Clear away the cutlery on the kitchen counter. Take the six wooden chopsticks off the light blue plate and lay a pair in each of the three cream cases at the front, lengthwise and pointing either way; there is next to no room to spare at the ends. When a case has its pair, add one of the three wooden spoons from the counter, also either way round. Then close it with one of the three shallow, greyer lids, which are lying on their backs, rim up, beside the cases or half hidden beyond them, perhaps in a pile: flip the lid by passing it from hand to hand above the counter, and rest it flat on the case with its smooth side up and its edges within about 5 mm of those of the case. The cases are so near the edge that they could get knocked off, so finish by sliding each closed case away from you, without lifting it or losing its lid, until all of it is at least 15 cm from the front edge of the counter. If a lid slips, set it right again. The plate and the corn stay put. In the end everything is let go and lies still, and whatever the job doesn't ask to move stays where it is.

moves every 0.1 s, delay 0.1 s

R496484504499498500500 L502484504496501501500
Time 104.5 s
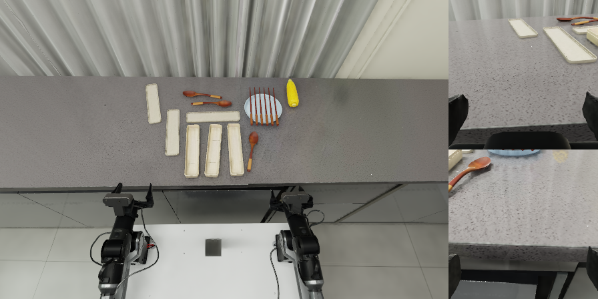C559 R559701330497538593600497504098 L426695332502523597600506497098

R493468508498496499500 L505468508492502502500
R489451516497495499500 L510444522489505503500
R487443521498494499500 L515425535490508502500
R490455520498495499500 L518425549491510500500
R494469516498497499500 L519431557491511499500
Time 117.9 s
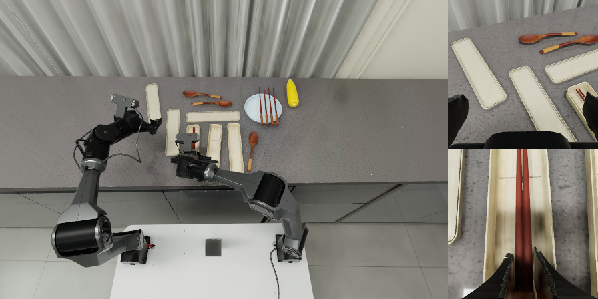C559 R473702364498581558600501502012 L436664384532554578593499463098

R498499501
R498499501
hold
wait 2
R500500500500500501514
R500500500500500500507
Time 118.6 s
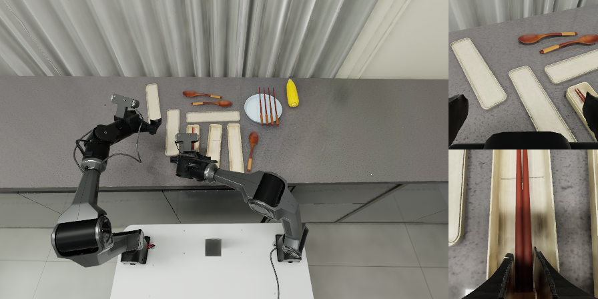C559 R473702364497581559600502502014 L436664384532554578593499463098

hold
hold
hold
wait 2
R501485500
R501470500
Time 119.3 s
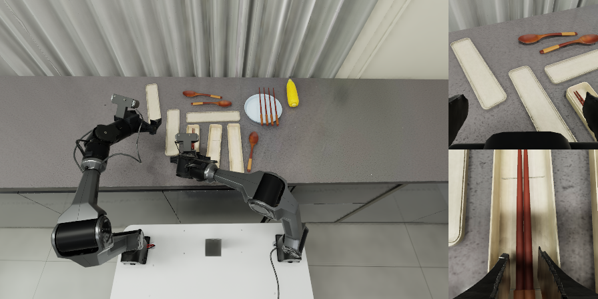C559 R472702364497581559600503502019 L436664384532554578593499463098

R516469520499501500500
R531474538497502501500
R545482554496502501500
R552486561497502501500
R553486559
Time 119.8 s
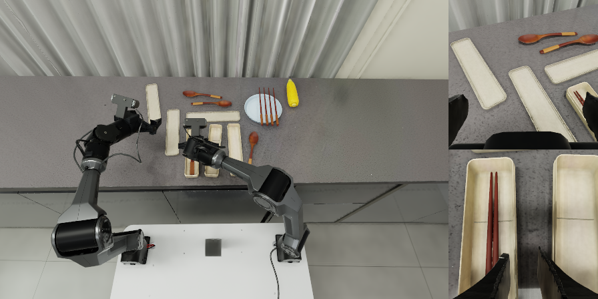C559 R486694379502583555600499499019 L436664384532554578593499463098

R553485557499499503500
R554483554501499504519
R556482552502499504519
R558483549503499504510
R560483547504499504500
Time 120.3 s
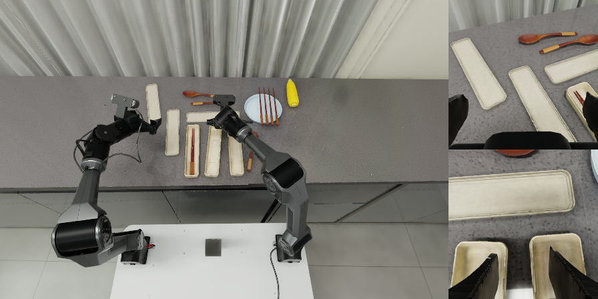C559 R512691400504585553600498497037 L436664384532554578593499463098

R562484543506499504500
R563484541507499504500
R563483538508500503500
R564482536509500503500
R546492528508500503500
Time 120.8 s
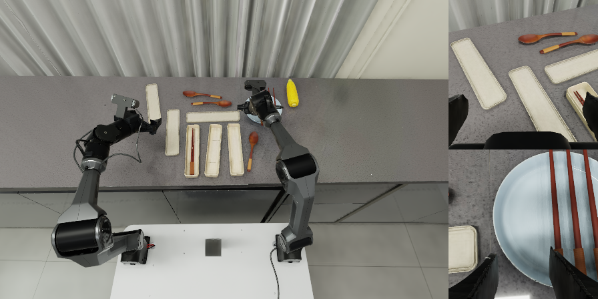C559 R541688415506583555600496495037 L436664384532554578593499463098

R529500521507499504500
R508500515507499505500
R497497510506498505500
R494494508505499505500
R494492507505499505500
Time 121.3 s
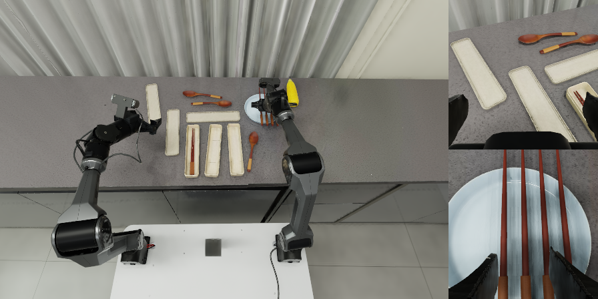C559 R550690418507582556600495495037 L436664384532554578593499463098

R494492507505500506500
R494492507505500506500
R495492506505500504500
R497494504504500503500
R499495502
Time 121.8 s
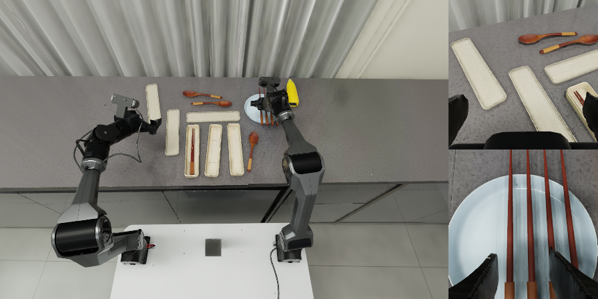C559 R549689420503580559600499495037 L436664384532554578593499463098

R500497501
R500497500
R500497500
R500497500
hold
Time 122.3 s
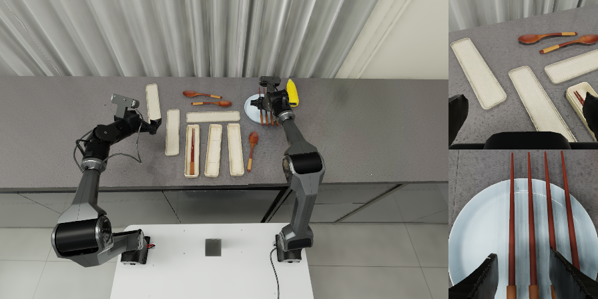C559 R549689420503580560600500495037 L436664384532554578593499463098

hold
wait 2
R498511500
R497521500499499500500
R497526500
R497526501
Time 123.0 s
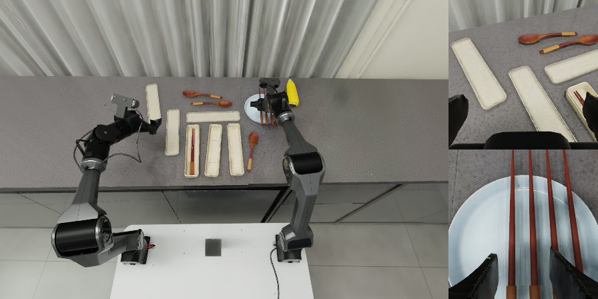C559 R548692420502580560600501496037 L436664384532554578593499463098

R498524501
R498524501
R498518501
R499512501
R499508501
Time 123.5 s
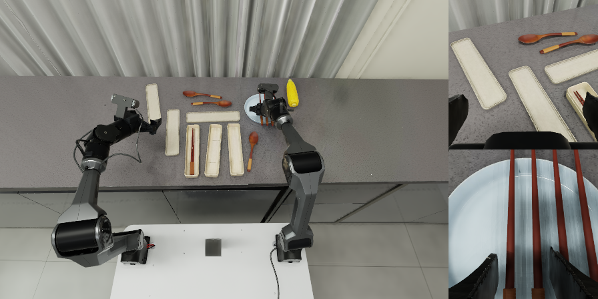C559 R548698420501580561600501496037 L436664384532554578593499463098

R499507500
R499507500
R499507500
R499506500499500499493
R499504500499500499493
R499502500500500499488
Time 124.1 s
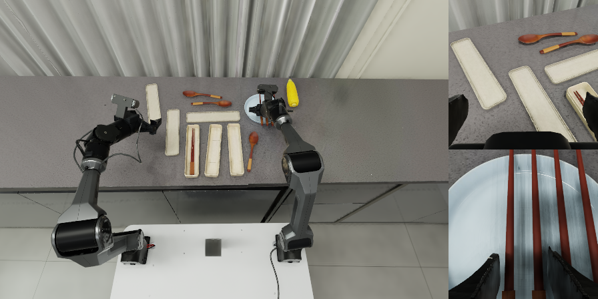C559 R548699420502580560600500496033 L436664384532554578593499463098

R500501500500500500492
R500500500500500500489
R500500500500500500492
R500500500500500500490
R500500500500500500493
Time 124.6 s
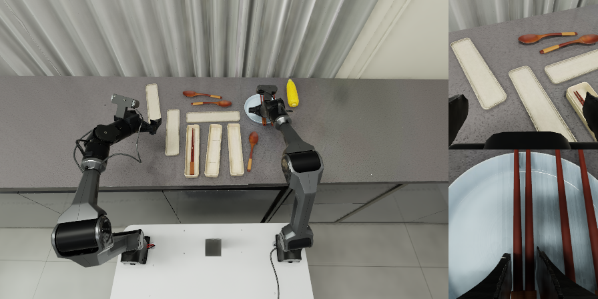C559 R548700420502580560600500496014 L436664384532554578593499463098

R500500500500500500487
R500500500500500500488
R500488499500500500489
R500477499
R500468499
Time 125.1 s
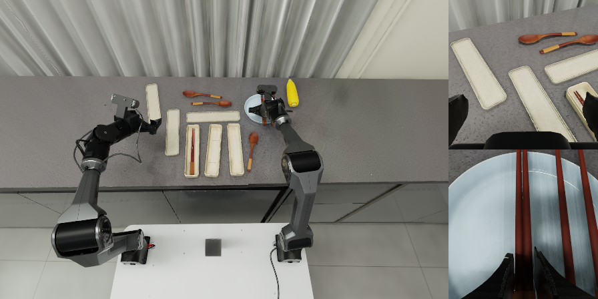C559 R548699420503580559600500496012 L436664384532554578593499463098

R500463499
R499471498
R499481498
R499488498
R499491499
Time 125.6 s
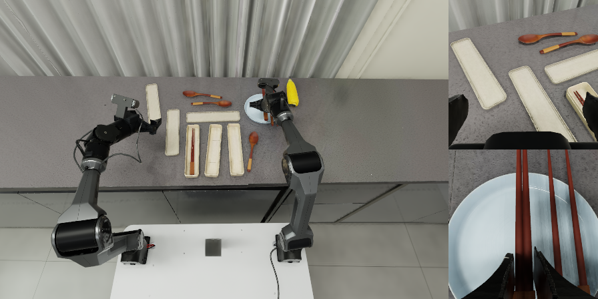C559 R548692420503581559600499496012 L436664384532554578593499463098

R499491499
R499490500
R499492500
R500494500
R500497499
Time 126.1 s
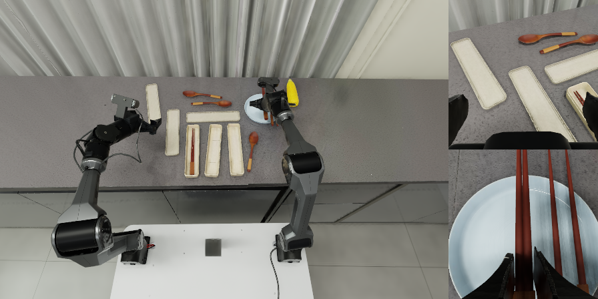C559 R548690420502580560600500496012 L436664384532554578593499463098

hold
hold
hold
hold
R486499492499500501490
R471497485498500502490
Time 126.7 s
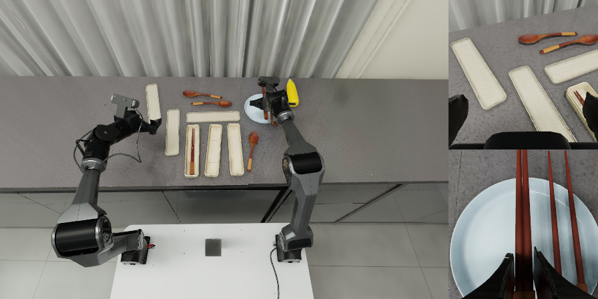C559 R548689420502580560600500496012 L436664384532554578593499463098

R451498471496500503490
R437502460495500502490
R434506451494501501490
R436508448494502501490
R441509444494502500490
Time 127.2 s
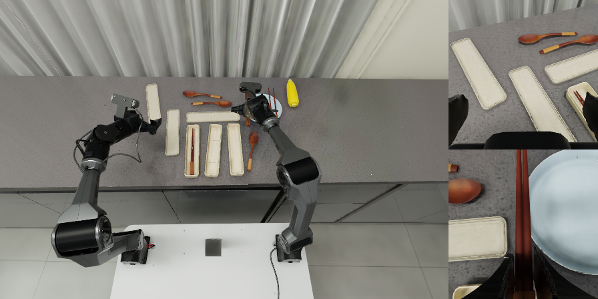C559 R522687404497583556600505498012 L436664384532554578593499463098

R446510441494503499490
R452511437496504497490
R456512434497504496490
R463515432499504494490
R468516432500504493490
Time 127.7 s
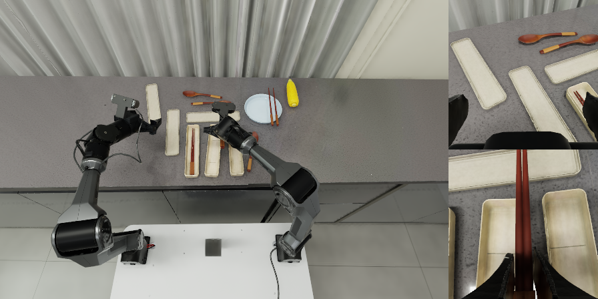C559 R498687377496585553600507496012 L436664384532554578593499463098

R481524450501504492490
R493530468501504492490
R504526488501504492490
R508519498501502492490
R508513503501501493490
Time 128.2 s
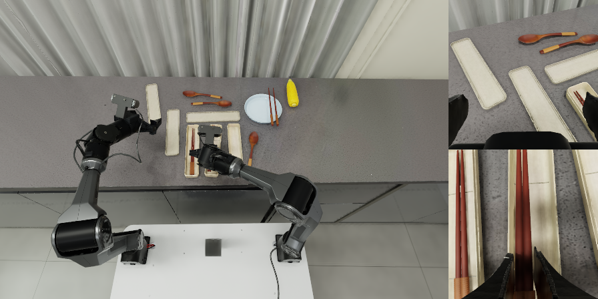C559 R491692362499585553599506492012 L436664384532554578593499463098

R508512503501500492490
R509512503501500492490
R509512503501500492490
R507511502501501493490
R505508501500501495490
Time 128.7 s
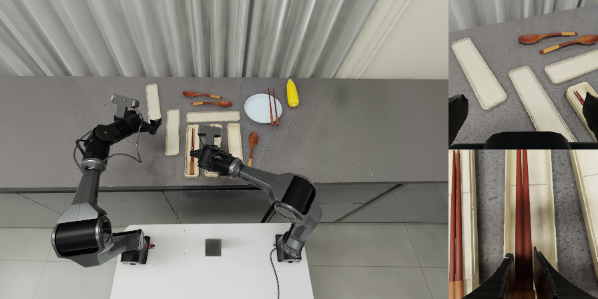C559 R492694363502584555600503493012 L436664384532554578593499463098

R504505500500501497490
R503502499
R502501499
hold
hold
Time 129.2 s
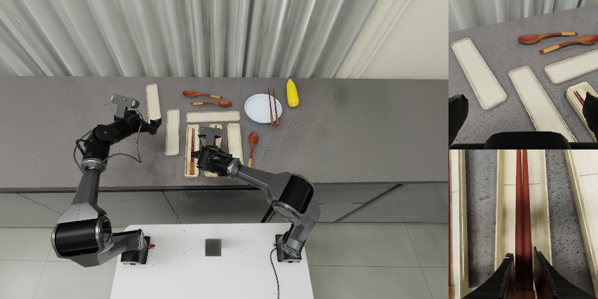C559 R493695363504584555600500492012 L436664384532554578593499463098

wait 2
R499507500
R498513501501500499490
R498513504
R497509508
R497505506
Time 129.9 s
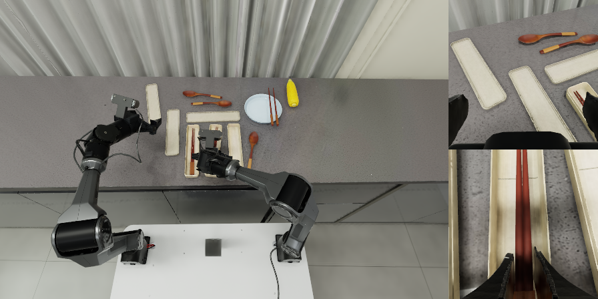C559 R494699363506583555600498491012 L436664384532554578593499463098

R497504504502499502490
R498505502503499501490
R498507502504500501490
R498505501503500501490
R497502501
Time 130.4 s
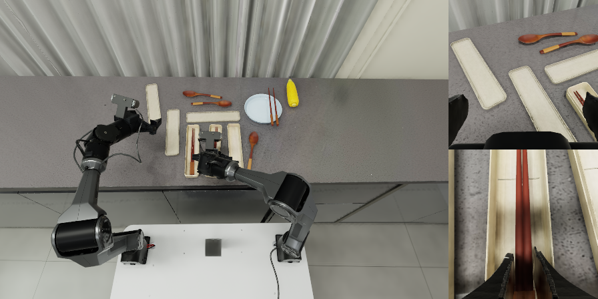C559 R494701364507582557600498491012 L436664384532554578593499463098

R497500501
R497500501
R498500501
R498500501
R498500500
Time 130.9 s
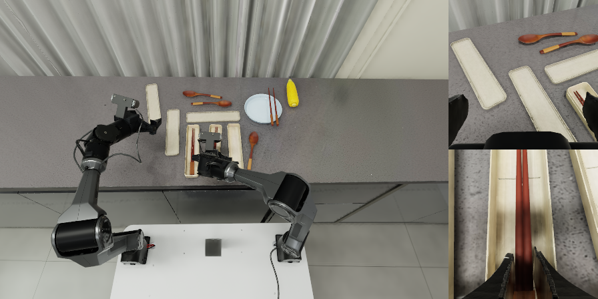C559 R494701364506581558600499491012 L436664384532554578593499463098

hold
hold
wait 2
R500500500500500500514
R500500500500500500507
hold
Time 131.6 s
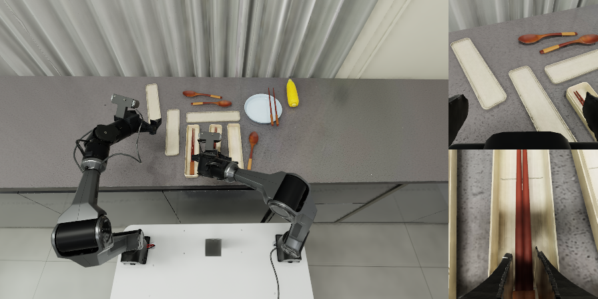C559 R493701364506581558600499491021 L436664384532554578593499463098

hold
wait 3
R500485500
R501470500
R513469519498500500500
R526472537496501500500
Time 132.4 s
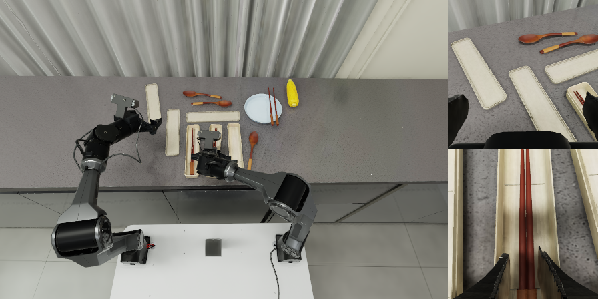C559 R493697366505581558600499493019 L436664384532554578593499463098

R540480552494501500500
R546485557494501500500
R548489556494499501500
R548490555496498502500
R550488553498497503519
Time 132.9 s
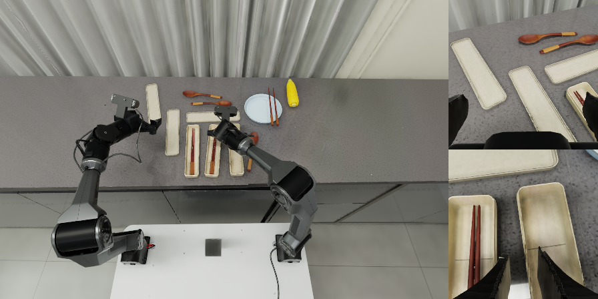C559 R512693388509586550599496490019 L436664384532554578593499463098

R550485551500497504519
R552482549503496505510
R553479547505496505500
R555478544507496505500
R557476542509496505500
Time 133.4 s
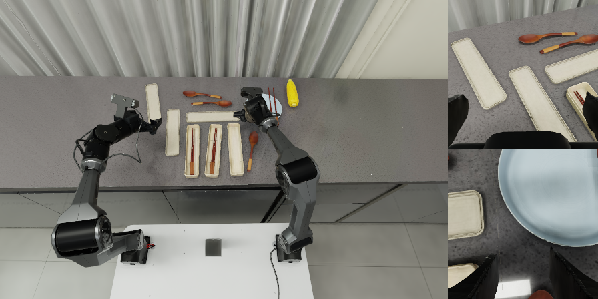C559 R535691405508588547600496492037 L436664384532554578593499463098

R557476539510496504500
R557476536511496504500
R540485528510497504500
R524493521509498504500
R506492515509498504500
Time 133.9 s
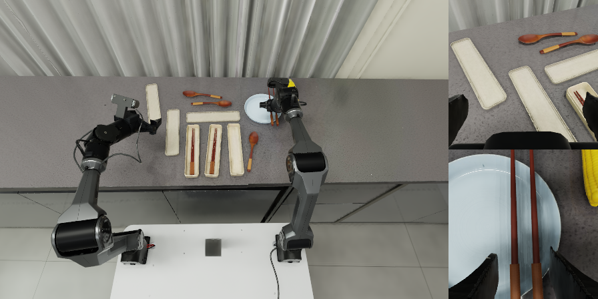C559 R559691416507587550600495494037 L436664384532554578593499463098

R496487511509498505500
R494484509508499505500
R494482508508500505500
R495481508508500505500
R495481508508500505500
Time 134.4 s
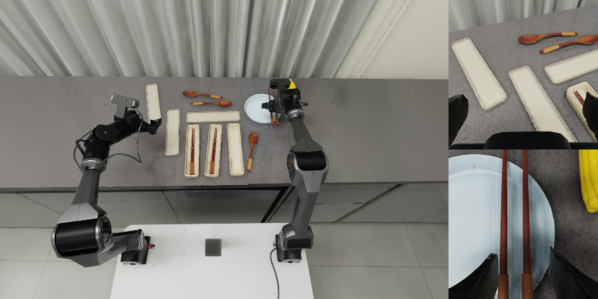C559 R561693418506586551600496496037 L436664384532554578593499463098

R496483506507500505500
R497485504505500503500
R498489502503500501500
R499493501
R499496501
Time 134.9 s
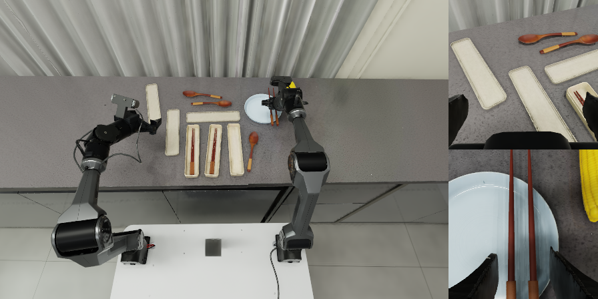C559 R560690419503583555600500495037 L436664384532554578593499463098

R499498501
R499499500
hold
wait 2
R498511500
R497522500500499501500
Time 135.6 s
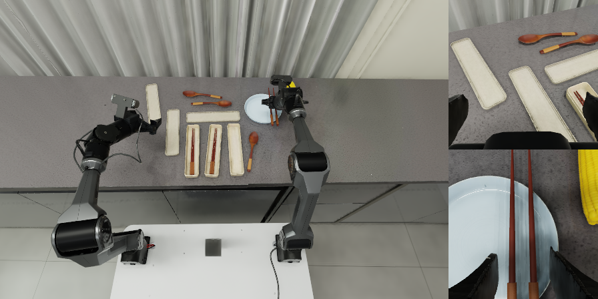C559 R559689420503583556600500496037 L436664384532554578593499463098

R498527500
R499529500
R500525500
R500523501
R500519500
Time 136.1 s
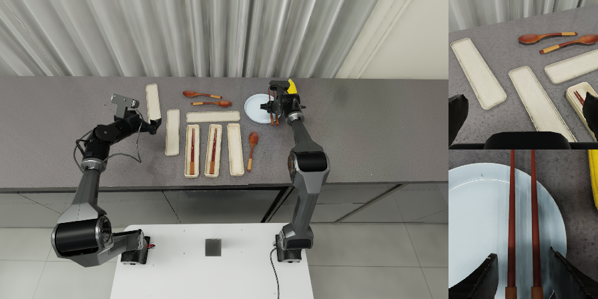C559 R559696420502582557600500496037 L436664384532554578593499463098

R500515500
R500512499
R500511499
R500511499
R500511499
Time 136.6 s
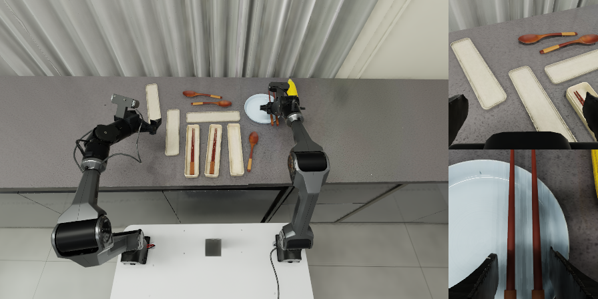C559 R559697420502582557600500496037 L436664384532554578593499463098

R500510499498501501493
R500507499499500500493
R500503500500500500488
R500500500500500500492
R500499500500500500489
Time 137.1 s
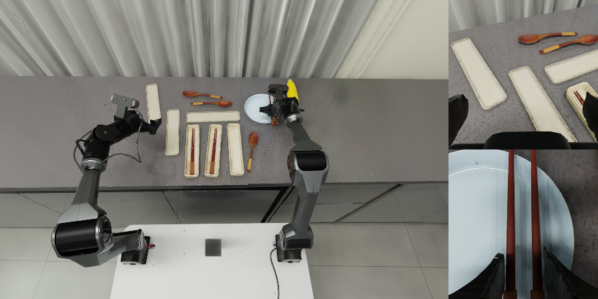C559 R559700419502583556600500496025 L436664384532554578593499463098

R500499500500500500492
R500499500500500500490
R500499500500500500493
R500499500500500500487
R500499500500500500488
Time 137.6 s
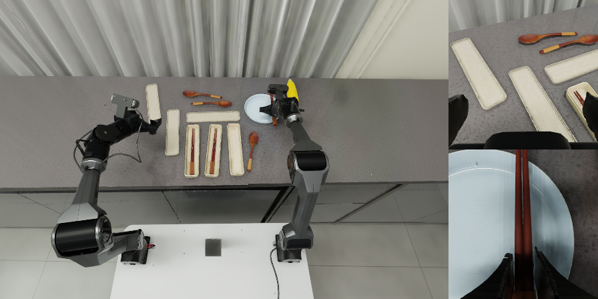C559 R559700419502583556600500496013 L436664384532554578593499463098

R501488500500500500489
R502476499
R502468499
R502465499
R502474499
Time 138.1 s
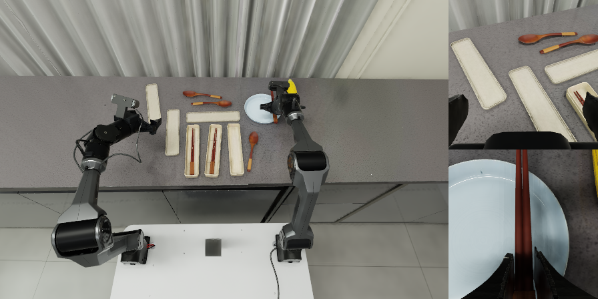C559 R559694420502583555600501496012 L436664384532554578593499463098

R502483498
R502490498
R502492499
R502492499
R502492499
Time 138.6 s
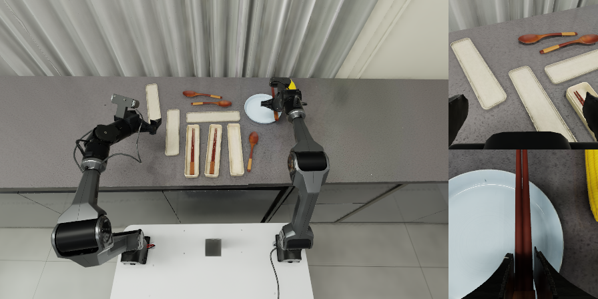C559 R559692420502583555600501496012 L436664384532554578593499463098

R501493499
R501494500
R500497500
hold
hold
